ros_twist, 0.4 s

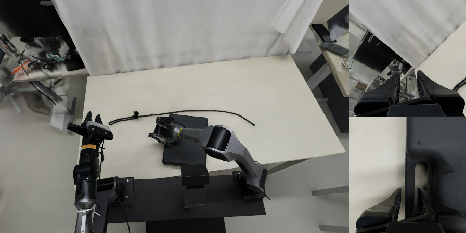R 238 63 39, 19 -5 -98, -16 -99 2, 26. L 238 332 321, 98 14 -16, -2 -67 -74, 28. Camera -102 25 956, 45 -1 -89, -5 -100 -1

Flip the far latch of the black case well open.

right_twist: {linear: {x: -0.001, y: -0.001, z: 0.003}, angular: {x: 0.01, y: 0.01, z: 0.01}}
right_gripper: {position: 0.026}
left_twist: {linear: {x: -0.001, y: 0.000, z: 0.001}, angular: {x: 0.00, y: 0.00, z: 0.00}}
left_gripper: {position: 0.028}
